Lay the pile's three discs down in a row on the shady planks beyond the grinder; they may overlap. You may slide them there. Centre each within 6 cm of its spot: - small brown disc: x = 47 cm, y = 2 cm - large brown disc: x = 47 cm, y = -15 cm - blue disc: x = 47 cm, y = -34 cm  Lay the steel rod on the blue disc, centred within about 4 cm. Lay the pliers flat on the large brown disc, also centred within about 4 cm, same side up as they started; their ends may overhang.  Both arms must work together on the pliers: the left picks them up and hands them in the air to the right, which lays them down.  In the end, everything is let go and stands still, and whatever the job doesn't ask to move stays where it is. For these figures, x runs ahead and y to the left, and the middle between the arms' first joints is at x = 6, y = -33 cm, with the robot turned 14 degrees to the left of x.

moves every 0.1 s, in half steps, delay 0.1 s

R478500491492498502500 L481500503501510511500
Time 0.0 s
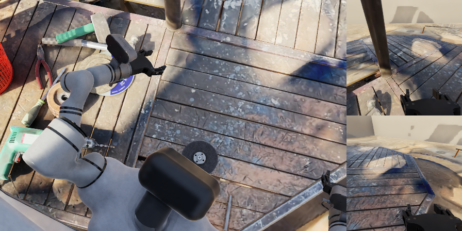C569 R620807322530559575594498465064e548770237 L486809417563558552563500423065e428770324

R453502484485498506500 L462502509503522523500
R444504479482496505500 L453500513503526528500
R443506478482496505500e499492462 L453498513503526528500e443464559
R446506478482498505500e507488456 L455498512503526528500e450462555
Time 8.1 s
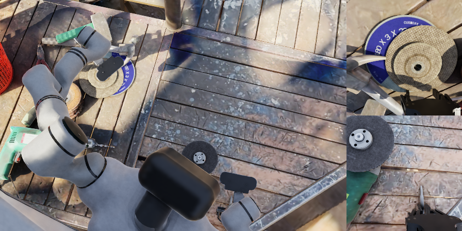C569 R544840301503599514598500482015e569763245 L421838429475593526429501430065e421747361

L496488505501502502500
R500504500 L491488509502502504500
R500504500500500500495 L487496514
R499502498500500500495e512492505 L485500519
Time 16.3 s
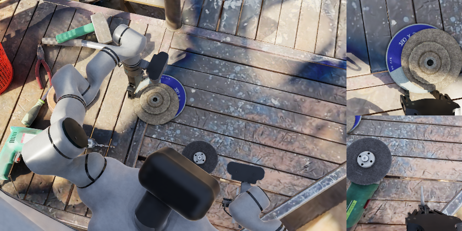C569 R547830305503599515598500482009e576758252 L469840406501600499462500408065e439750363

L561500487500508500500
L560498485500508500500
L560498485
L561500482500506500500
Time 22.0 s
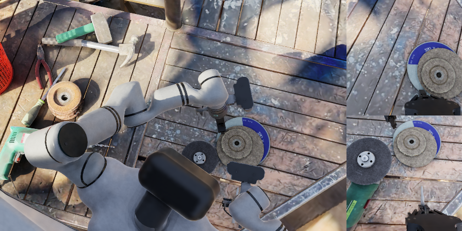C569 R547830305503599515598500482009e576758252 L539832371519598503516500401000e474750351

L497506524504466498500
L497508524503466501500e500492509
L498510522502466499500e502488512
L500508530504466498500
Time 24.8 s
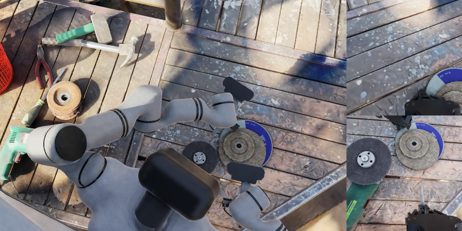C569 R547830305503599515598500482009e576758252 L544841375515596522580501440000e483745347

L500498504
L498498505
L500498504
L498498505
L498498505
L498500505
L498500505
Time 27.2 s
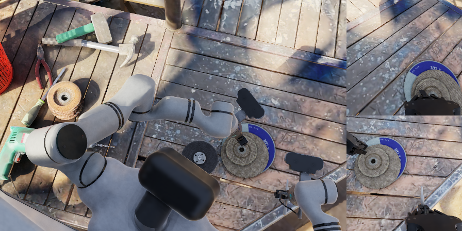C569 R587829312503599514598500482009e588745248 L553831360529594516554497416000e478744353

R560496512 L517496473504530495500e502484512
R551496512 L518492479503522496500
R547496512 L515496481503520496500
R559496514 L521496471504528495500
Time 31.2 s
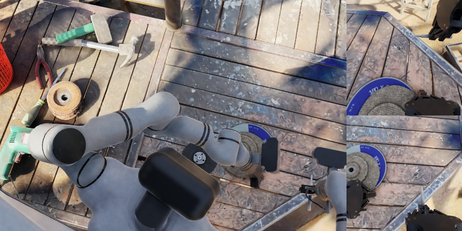C569 R604828315502599515598500482009e591740252 L570840329544590494488500401000e489741343

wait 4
L499498498501500502500
L498496496501498506500
L497496495
L496498493
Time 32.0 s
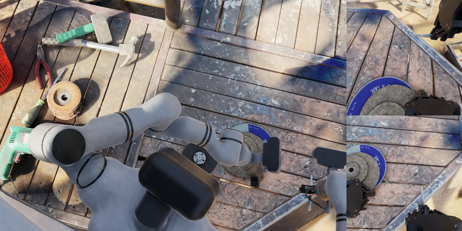C569 R604828315502599515598500482009e591740252 L570839329542591496489500401000e490741342

L492502506501500502500
L488502524501496506500
L484502531501494511500e510484502
L483502533503492510500e512482501
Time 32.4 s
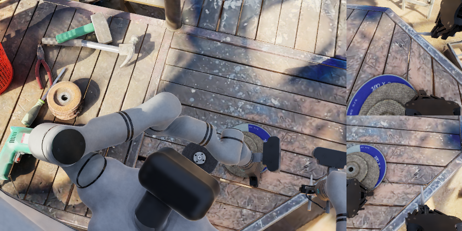C569 R604828315502599515598500482009e591740252 L568839330539592496490500400000e490740342

L482500539503492510500
L479500542501492511500
L476502549503490510500
L477500546501490506500
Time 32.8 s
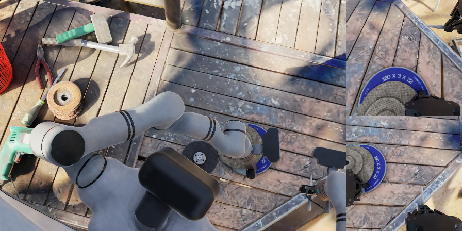C569 R604828315502599515598500482009e591740252 L564840337532595499495500400000e491737343

L474500550501490506500
L472502550501490506500
L473502548501490506500
L473502548501490506500
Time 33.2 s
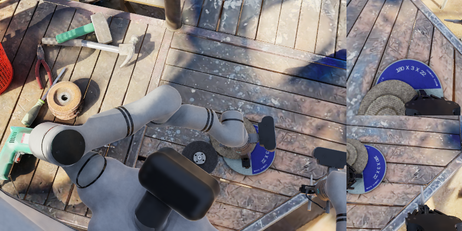C569 R604828315502599515598500482009e591740252 L560840346528596501502500400000e490737346

L473500548500488504500
L473500548500488504500
L472502550500490504500
L471502549499490503500
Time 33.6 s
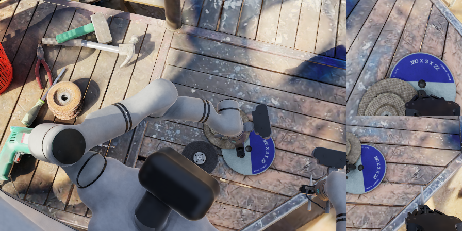C569 R604828315502599515598500482009e591740252 L555840354525597502509500400000e487736350

L472502546499490503500
L477502539501492502500
L483500532501492502500
L488500520
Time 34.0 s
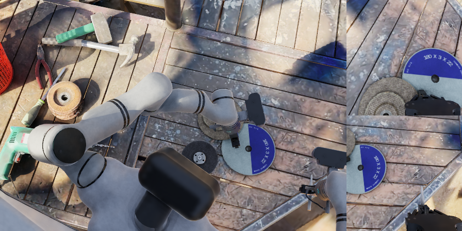C569 R604828315502599515598500482009e591740252 L551840362524597503515500401000e485736353

L489502517
L489502517
L490500519
L489500517
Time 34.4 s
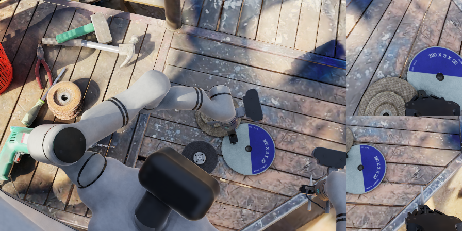C569 R604828315502599515598500482009e591740252 L549840365524597504515500401000e484736354

L489502517
L489502517
L489500514
L492500511
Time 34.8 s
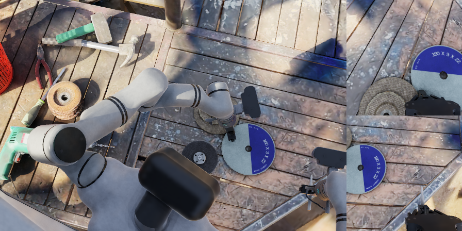C569 R604828315502599515598500482009e591740252 L548840367524597504516500401000e483736356

L497502504e504492500
Le506494499
L502498504
hold
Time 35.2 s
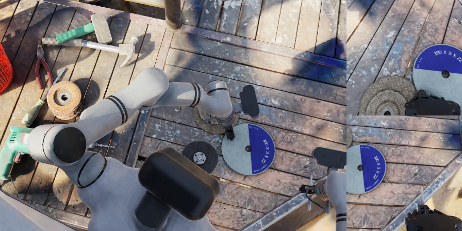C569 R604828315502599515598500482009e591740252 L547840368523597504516500401000e483735356

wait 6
L498500505500484500500
L496500513500470500500
L494500519501468502500
L496498518500468500500
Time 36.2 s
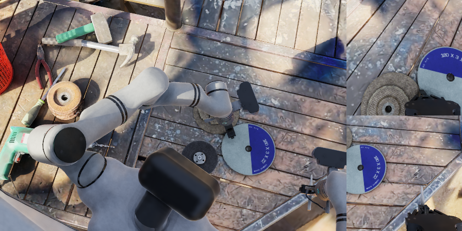C569 R604828315502599515598500482009e591740252 L546840370523597507531500405000e483735356

L495500516502468499500
L495502516502468499500
L496500518503468501500
L495500516501468502500
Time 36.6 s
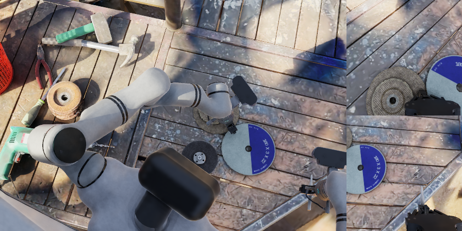C569 R604828315502599515598500482009e591740252 L545840374520597513555500416000e483734356

L489502514499484503500
L483502515
R478500518 L483502515
R455500539 L484500517
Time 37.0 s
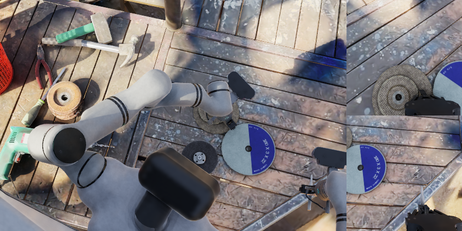C569 R604828315503599514598500481009e591740252 L543840377518597515563500422000e484734355

R438502550 L484500517
R460502532 L489500513
R461502529 L486500516
R452502538 L483502520499500503500
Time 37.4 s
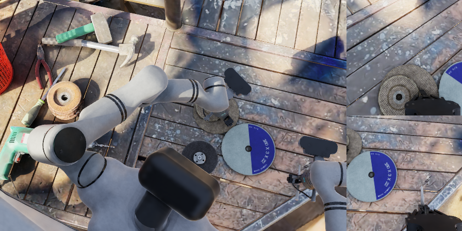C569 R595828323503599515598500481009e589742259 L541840379518597514563500423000e482734358

R438502550 L478502527
R462502531 L485502515
R463504528 L482500514
R453506536 L478500523
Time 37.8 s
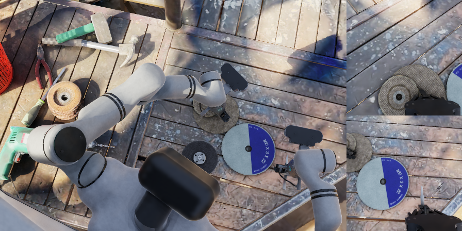C569 R586828331503599515598500481009e586744266 L538840383517597514563500423000e480734359

R437504548 L474502532499498503500
R461504529 L483502520
R461506529 L483502515
R454510537 L479500520
